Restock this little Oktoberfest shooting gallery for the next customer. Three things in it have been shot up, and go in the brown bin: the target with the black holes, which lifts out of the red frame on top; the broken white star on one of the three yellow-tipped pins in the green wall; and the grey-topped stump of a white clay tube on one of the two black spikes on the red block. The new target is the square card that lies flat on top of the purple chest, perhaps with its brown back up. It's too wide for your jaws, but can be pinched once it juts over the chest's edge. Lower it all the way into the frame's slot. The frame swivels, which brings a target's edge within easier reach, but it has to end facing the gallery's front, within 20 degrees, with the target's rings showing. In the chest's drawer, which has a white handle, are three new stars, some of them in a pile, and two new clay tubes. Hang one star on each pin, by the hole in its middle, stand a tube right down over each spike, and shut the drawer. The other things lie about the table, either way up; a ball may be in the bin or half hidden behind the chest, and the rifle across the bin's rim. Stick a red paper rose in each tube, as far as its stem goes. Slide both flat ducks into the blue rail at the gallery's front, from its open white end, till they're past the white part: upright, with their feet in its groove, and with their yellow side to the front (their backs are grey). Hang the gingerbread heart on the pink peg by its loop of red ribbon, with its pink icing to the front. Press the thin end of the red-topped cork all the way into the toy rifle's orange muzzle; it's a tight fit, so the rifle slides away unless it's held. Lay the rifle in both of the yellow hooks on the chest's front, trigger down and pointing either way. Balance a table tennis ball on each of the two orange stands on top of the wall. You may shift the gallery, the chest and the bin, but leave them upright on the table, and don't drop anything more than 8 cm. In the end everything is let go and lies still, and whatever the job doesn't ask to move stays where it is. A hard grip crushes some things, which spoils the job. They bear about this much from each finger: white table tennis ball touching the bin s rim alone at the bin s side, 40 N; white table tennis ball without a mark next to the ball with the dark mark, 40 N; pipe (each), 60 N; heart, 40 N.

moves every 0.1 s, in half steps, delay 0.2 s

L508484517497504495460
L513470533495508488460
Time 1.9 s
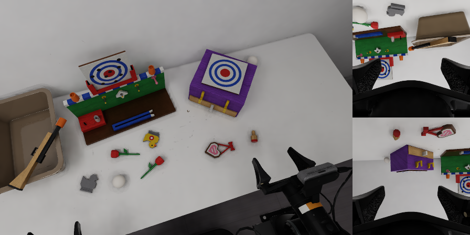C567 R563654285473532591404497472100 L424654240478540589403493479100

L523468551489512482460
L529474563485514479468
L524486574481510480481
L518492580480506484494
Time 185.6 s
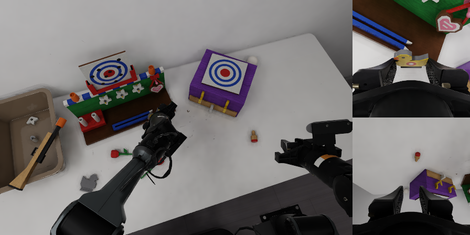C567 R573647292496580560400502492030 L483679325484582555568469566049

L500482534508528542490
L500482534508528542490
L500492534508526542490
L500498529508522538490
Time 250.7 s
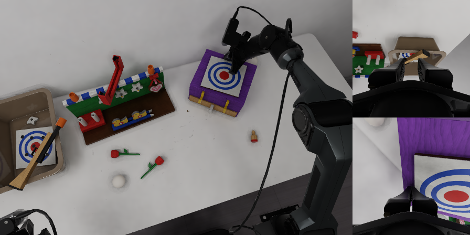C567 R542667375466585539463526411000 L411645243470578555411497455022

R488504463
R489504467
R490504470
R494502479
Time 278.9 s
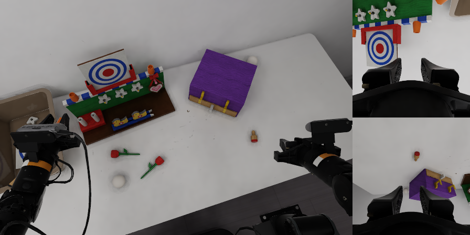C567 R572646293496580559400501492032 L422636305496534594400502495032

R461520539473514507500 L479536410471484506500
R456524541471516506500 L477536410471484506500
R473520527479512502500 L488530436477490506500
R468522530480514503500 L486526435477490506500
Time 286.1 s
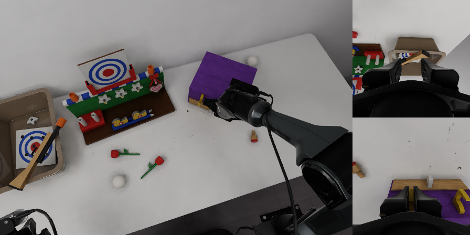C567 R538678325511596527409499541008 L411645242470578555411497454032

R481502438494504500493
R484502443494502500493
R487500446492502500493
R487502446492502500493
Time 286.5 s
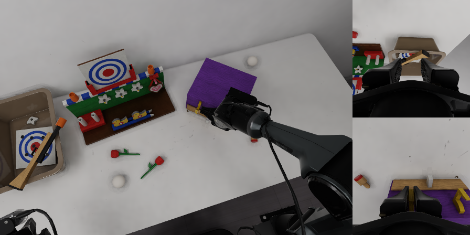C567 R536678318511596527410498544009 L411645242470578555411497455032

R486502448492502500493
R488500455492502498493
R490500455492502498493
R491502453492502500493
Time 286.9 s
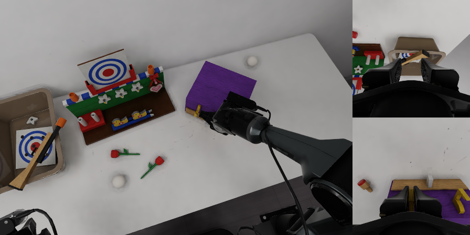C567 R535678315511596527410498544008 L411645242470578555411497455032

R491502452494502500493
R491500453494502500493
R492500458494502500493
R492500464494502500493
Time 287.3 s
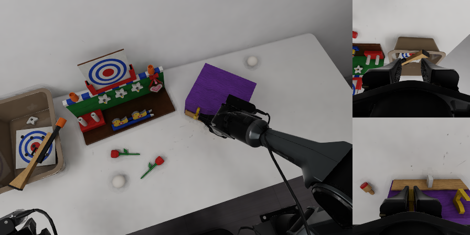C567 R534678312512596526411498545008 L411645242470578555411497455032

R493500469494500500493
R494500471494500500493
R494500471494500500493
R494500471494500500493
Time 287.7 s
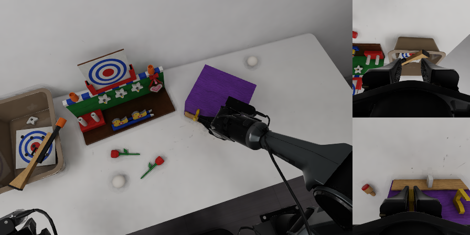C567 R534678311512596526411498545008 L411645242470578555411497455032

R495500474494500500493
R497500482
R499500489
R499500496
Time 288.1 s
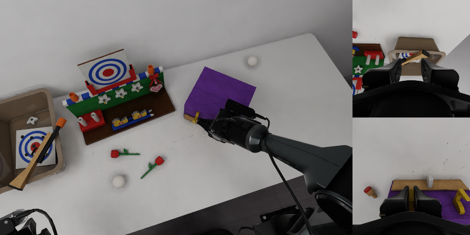C567 R533678309512596525411499545008 L411645242470578555411497455032

hold
R500500500500502500525
R500500500500502500525
R503500505501500498518
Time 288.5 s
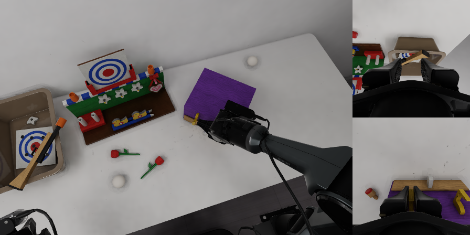C567 R533678307512597523411500545012 L411645242470578555411497455032

R503496520
R503496520506498500500
R503496520506498500500
R499496516
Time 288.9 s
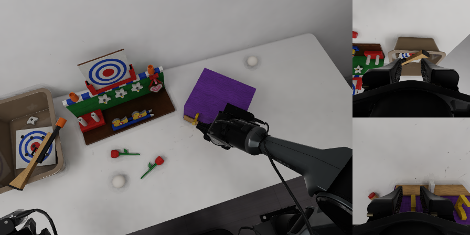C567 R533679305512597521411501546033 L411645242470578555411497455032

R499498512
R497498510
R498500506
hold
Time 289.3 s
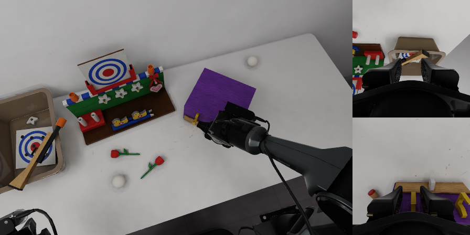C567 R533678306513597522411501545033 L411645242470578555411497455032

hold
hold
hold
R498478493500502500506
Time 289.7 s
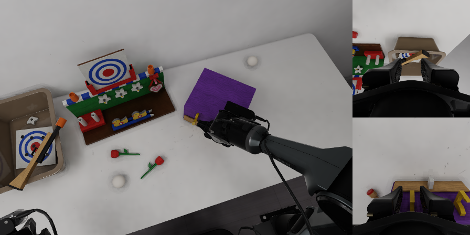C567 R533678307512597523411500545033 L411645242470578555411497455032

R494454486500502500506
R499430477497498503500
R505418462496494507500
R514450452492484519500
R524484449494476527500
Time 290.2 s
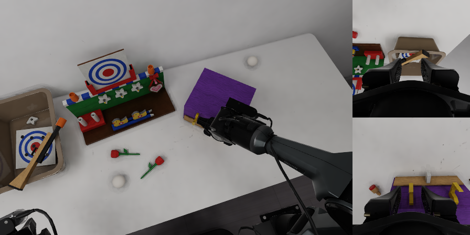C567 R533673307512596524411499546038 L411645242470578555411497455032

R527516450499472533500
R520528460506470535500
R512532472517472534500
R510530482524474530500
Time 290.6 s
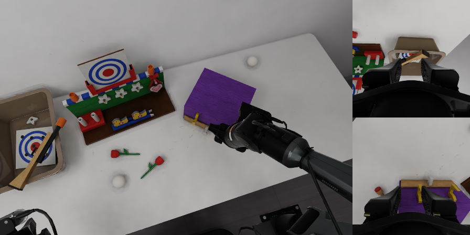C567 R537668299495597522408487536038 L411645242470578555411497455032

R514530494534478525500
R518526503540482518500
R530524511546488507500
R539522516546492499500
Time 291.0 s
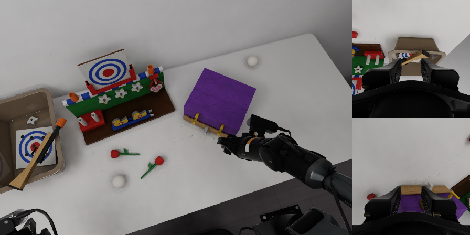C567 R540674296476592532407469520038 L411645242470578555411497455032

R548520514544494492500
R535510508531498488500
R544510507531500480500
R559516505527506471500
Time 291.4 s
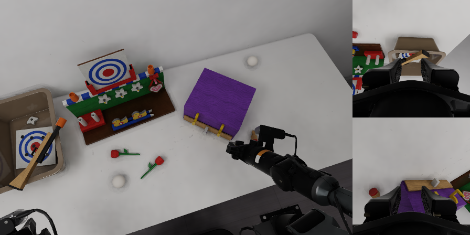C567 R546678298473582551406465506038 L411645242470578555411497455032

R573522501527506464500
R555518498517504472500
R549514496512502472500
R545514495510502472500
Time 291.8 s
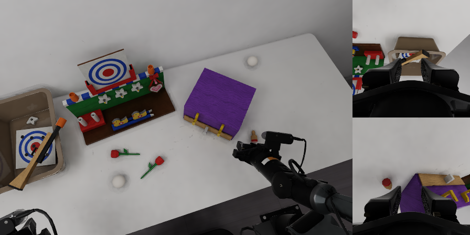C567 R555680300485575564403477505038 L411645242470578555411497455032

R548516491509502471500
R540512491506502479500
R530514496503502484500
R523516501501500488500
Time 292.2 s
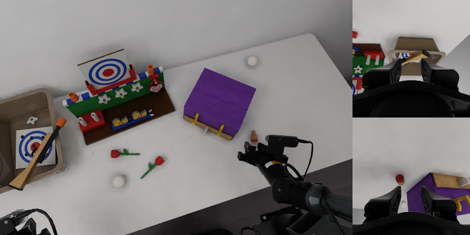C567 R561681300495572569401489505038 L411645242470578555411497455032

R518516503501500488500
R516516503501500490500
R518514503500502492500
R517514505502502492500
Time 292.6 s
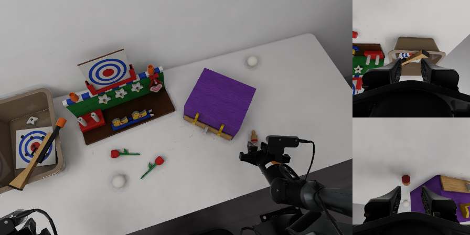C567 R564683301500571570400496504038 L411645242470578555411497455032

R514512502502500494500
R510508501
R507504496
R508504494
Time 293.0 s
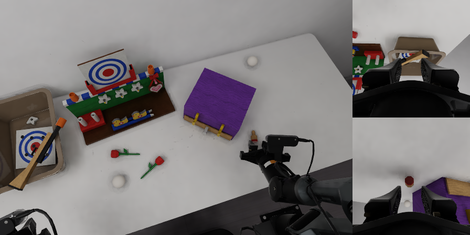C567 R565685303502570571400499505038 L411645242470578555411497455032

R509504492
R509504492
R506504493
R504504495
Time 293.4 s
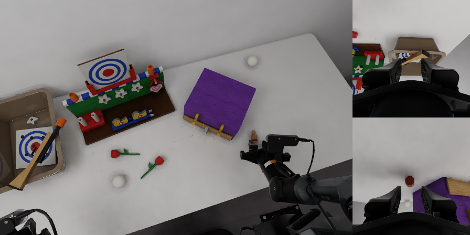C567 R566685303502570571400499504038 L411645242470578555411497455032

R502502499
hold
hold
hold
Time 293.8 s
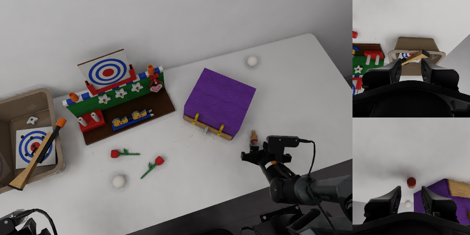C567 R566685302503571571400500504038 L411645242470578555411497455032

R501510511
R500520521
R498522527
R495514530
R494506527
R495504524
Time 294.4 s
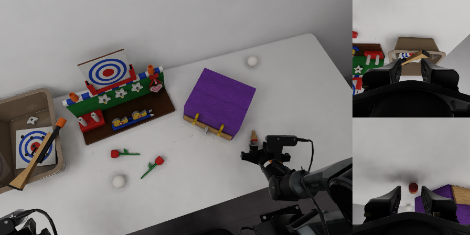C567 R567689303504572569400501504038 L411645242470578555411497455032

R495506524
R495506524
R495506525
R495506524
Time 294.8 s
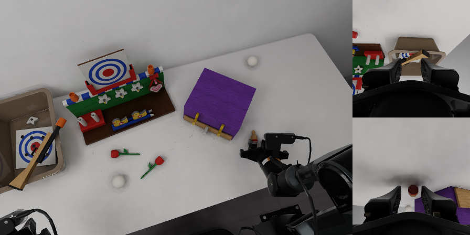C567 R567691306504572569400501504038 L411645242470578555411497455032

R496504520
R495500515
R496496513
R495494511
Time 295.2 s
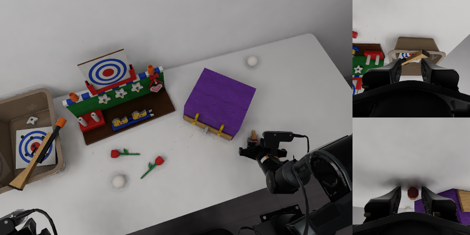C567 R567693307503572569400501504038 L411645242470578555411497455032

R495494511
R495496511
R495496509
R499498504
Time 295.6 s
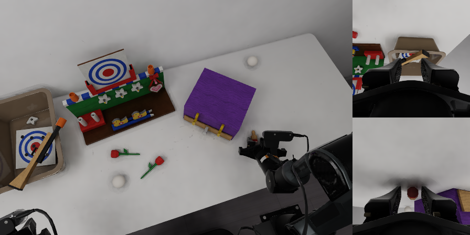C567 R567693308503571570400500504038 L411645242470578555411497455032

hold
R500500500500502500463
R500500500500502500463
R500500500500502500478
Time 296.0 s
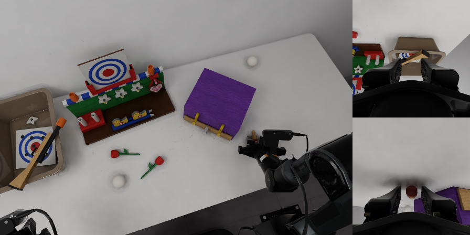C567 R567693309503571570400500504031 L411645242470578555411497455032

R500500500500500500482
R500500500500500500482
R500500500500500500482
hold
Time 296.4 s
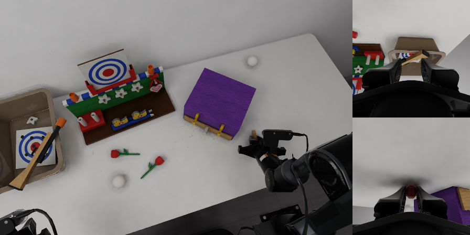C567 R567693309503571571400500504019 L411645242470578555411497455032

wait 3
R501476498 L499496523492512500512
R501450498 L500492548484524499512
R501434490496500507490 L502496571478534498506
R499430481492498514490 L503502582476538495500
R503440470486498519490 L503510588477542493500
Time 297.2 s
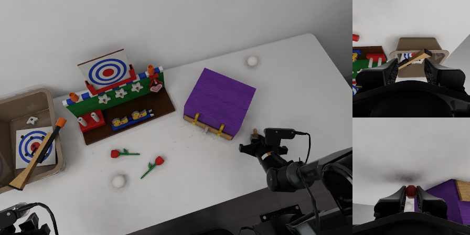C567 R567688309503570571400499505019 L410644246473581552408494461043

R505450462486498519490 L500512590479542494500
R505468468488498513490 L501510567487532494500
R502470471488496511490 L496510563487528496500
R502464473489496509490 L490508570487530496500
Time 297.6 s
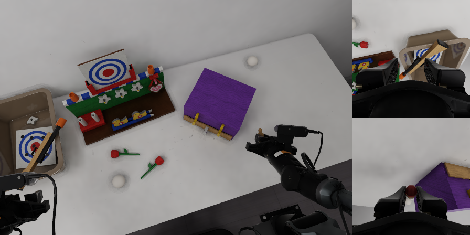C567 R567678305495574567401488506019 L410646260486588545402493484043

R501464475491496508490 L488508567488526497500
R499458477491492502490 L485510571488528497500
R499450477492488498490 L482512574487530496500
R500448479493490496490 L481512572487530496500
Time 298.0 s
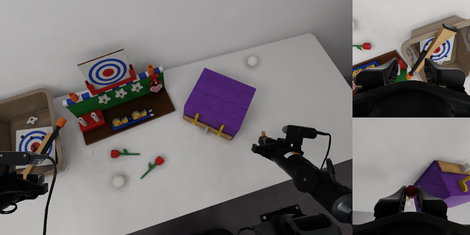C567 R567672301489577563402481506019 L407648271493591541400493500043

R507440477495486488490 L477516570487530496500
R511432478499484483490 L476518568485530494500
R514432479499484481490 L477520564485528494500
R513454485498490485490 L486514542489518495500
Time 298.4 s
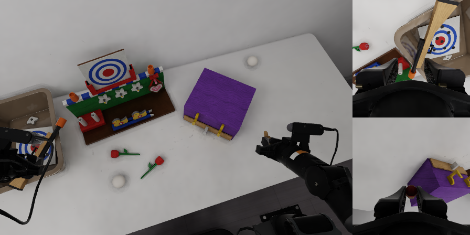C567 R566663298486579560401483500019 L403650283500594535402494517043

R518464482498494485490 L493520529493512496500
R522468482500496485490 L498524522495508494500
R525468480502498486490 L499526523495508494500
R522472482502498486490 L500524521495508496500
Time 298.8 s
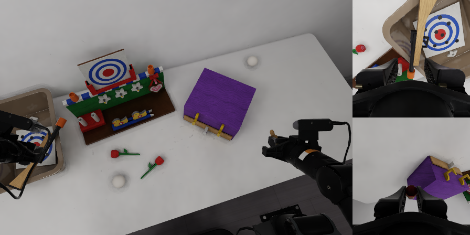C567 R568655296489580559401490494019 L400654290505595529404497528043

R521476485501498488490 L501518519497506497500
R518480489501500490490 L504514516497506497500
R517480491500500492490 L504514514497506497500
R517480491501500490490 L504512514497506497500
